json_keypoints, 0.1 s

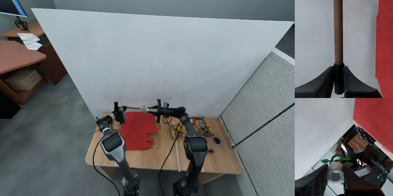R 413 87 244, 24 93 -27, -71 -3 -70, 23. L 456 281 188, 85 -44 -28, -39 -18 -90, 15. Camera -120 79 924, 69 3 -72, 8 -100 3
{"right": {"points": [384.5, -24.4, 276.6, 428.0, 88.0, 258.6, 397.6, 86.9, 228.7]}, "left": {"points": [353.2, 333.5, 222.2, 448.8, 278.0, 172.2, 462.7, 284.5, 204.0]}}

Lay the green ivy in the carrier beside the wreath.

{"right": {"points": [381.6, -30.0, 276.0, 421.6, 81.7, 252.4, 399.6, 80.9, 231.2]}, "left": {"points": [355.1, 340.6, 221.9, 452.6, 283.6, 179.9, 460.3, 286.9, 198.1]}}
